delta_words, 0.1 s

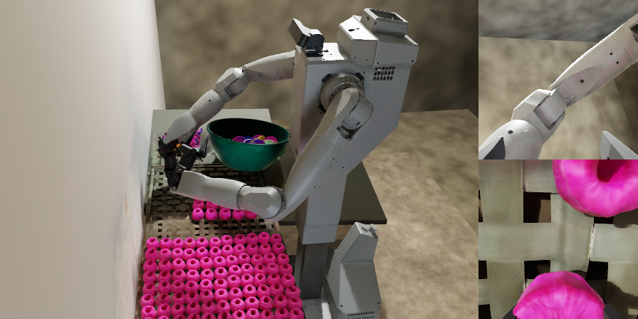R -308 1297 1719, 8 100 0, 13 -1 -99, 41. L -158 959 1572, 45 -63 64, 89 24 -39, 59. Camera 1332, 0 56 83, 100 0 0

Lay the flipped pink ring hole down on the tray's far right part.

R right 1 down 2 away 1 tipaway 1 close 5 L left 2 down 2 near 2 tipaway 0 open 1
